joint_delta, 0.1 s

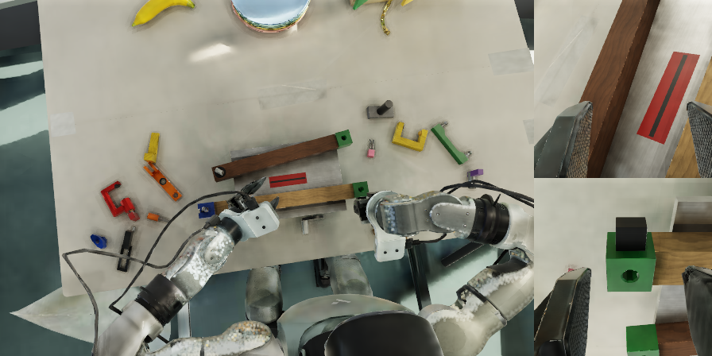R joints -95 -72 77 -35 -5 -19 80, 218 -102 134, 19 0 -98, -4 100 -1, 40. L joints -26 97 -42 -40 -50 0 0, 257 89 143, 60 -65 -46, -80 -44 -41, 42. Camera 176 101 833, 16 -2 -99, -10 -99 0

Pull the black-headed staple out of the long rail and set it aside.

R500500500500500500500501 L382463521542464638336502
